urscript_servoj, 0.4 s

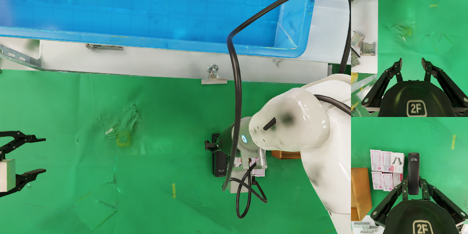R joints 109 -82 -100 29 -79 -86 -72, 367 -191 29, -25 -1 -97, -3 100 0, 33. L joints -123 38 103 -59 59 78 0, 381 244 131, 0 -43 -90, -100 1 -1, 64. Camera 467 -11 679, -1 -9 -100, -2 -100 9
servoj([1.9075, -1.4280, -1.7442, 0.5013, -1.3789, -1.5068, -1.2647]) # right
rq_move(168) # right
servoj([-2.1426, 0.6573, 1.7974, -1.0257, 1.0225, 1.3627, 0.0076]) # left
rq_move(87) # left

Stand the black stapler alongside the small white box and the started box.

servoj([1.8969, -1.4417, -1.8151, 0.4674, -1.3187, -1.4732, -1.2930]) # right
rq_move(197) # right
rq_move(85) # left
